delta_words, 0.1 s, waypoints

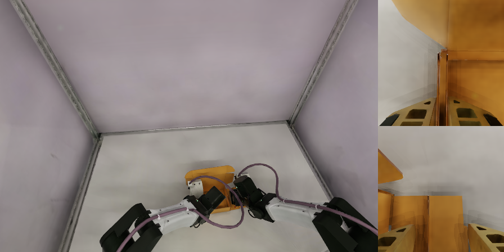R 198 856 378, -9 80 59, 99 1 14, 45. L 2 847 341, -10 81 57, 99 2 16, 6. Camera 884, -2 73 68, 100 3 0

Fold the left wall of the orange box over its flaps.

R right 5 down 18 near 11 tipnear 3 close 1 L left 1 down 2 near 2 tipnear 1 ccw 2 close 4
